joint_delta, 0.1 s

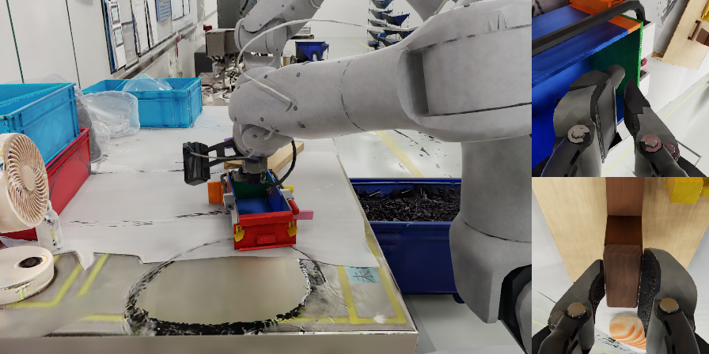R joints 56 -74 -83 -93 24 -35 46, 417 -330 66, -9 -18 -98, 91 -43 -1, 24. L joints -9 -56 15 -89 -73 20 -26, 467 -29 80, 13 -74 -67, 12 -66 75, 0. Camera 447 791 400, -2 -93 -38, -100 2 0

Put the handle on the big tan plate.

R492492502507501500505476
